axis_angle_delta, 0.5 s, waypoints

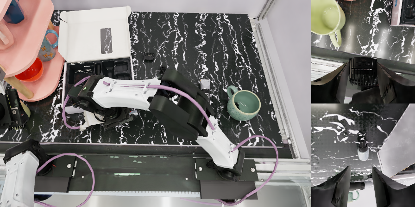R 192 26 50, 21 -16 -96, 93 35 14, 36. L 117 352 167, 56 11 -82, 19 -98 0, 46. Camera -103 -67 724, 45 0 -90, 2 -100 1

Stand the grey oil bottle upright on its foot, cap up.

right position: 1.1 0.0 -4.1; rotation: -0.22 -0.96 -0.15 1.0; gripper: 3.6
left position: 0.0 0.0 0.0; gripper: 0.0
